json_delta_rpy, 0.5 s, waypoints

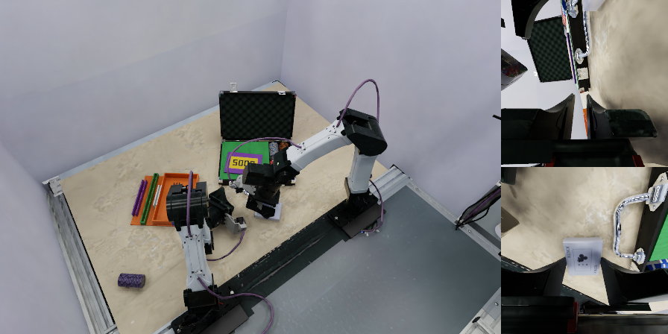R 176 -48 28, 21 19 -96, 69 -72 1, 72. L 307 59 44, 37 -90 -24, -9 22 -97, 22. Camera -248 336 980, 50 -36 -78, -58 -82 1

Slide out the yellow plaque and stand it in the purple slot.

{"right": {"position": {"x": -5.3, "y": -6.7, "z": -0.2}, "rotation": {"roll": -1.1, "pitch": 1.1, "yaw": 0.5}, "grip": 1.00}, "left": {"position": {"x": 0.0, "y": 0.0, "z": 0.3}}}
